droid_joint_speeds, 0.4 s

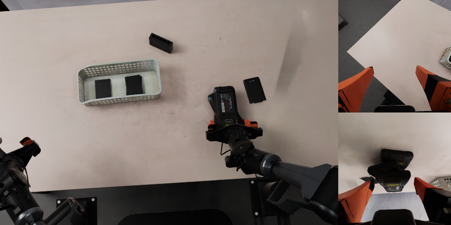R joints 47 82 -18 -76 25 -63, 226 -192 66, 59 0 -81, 3 100 3, 96. L joints 35 51 -29 0 40 2, 176 433 170, 46 35 -82, 61 -80 0, 100. Camera 2 17 1105, 26 -3 -96, -10 -99 0

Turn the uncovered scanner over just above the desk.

[0.00, -0.02, 0.00, 0.03, 0.00, -0.03, 0.04, 0.00, 0.00, 0.00, 0.00, 0.00, 0.00, 0.00]
